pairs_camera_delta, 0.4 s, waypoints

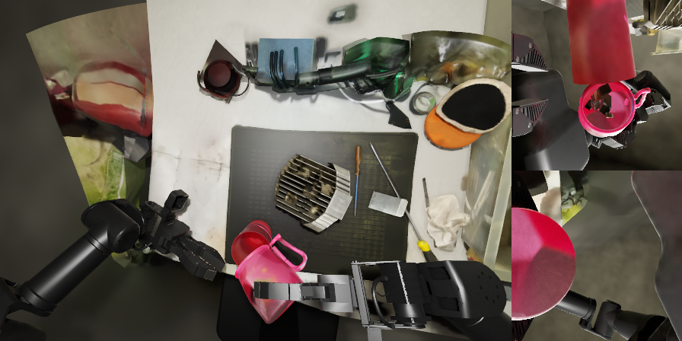R 11 239 481, -90 16 40, -43 -38 -82, 96. L -97 239 576, 83 48 -28, -33 4 -94, 36. Camera 713, -12 3 -99

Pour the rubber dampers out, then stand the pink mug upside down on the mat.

R: position x=-13 y=-8 z=-4 rotation rx=-7.6 ry=+10.2 rz=-0.3 grip=-41 | L: position x=+0 y=+0 z=+0 grip=+1
